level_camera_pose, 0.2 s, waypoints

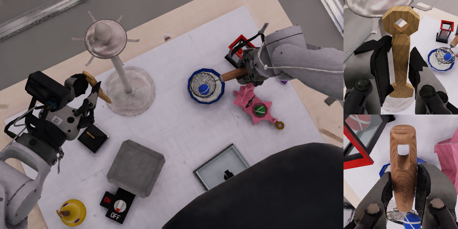R 192 1043 345, -20 96 17, 32 23 -92, 23. L -153 757 224, 50 26 83, 86 -2 -52, 14. Camera 1134, 0 98 21, 100 0 0
R548761336480596517532523408023 L462689306550526583586498448014

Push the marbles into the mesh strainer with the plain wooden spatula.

R549765337481597516530521407008 L462689306550525583586498448000
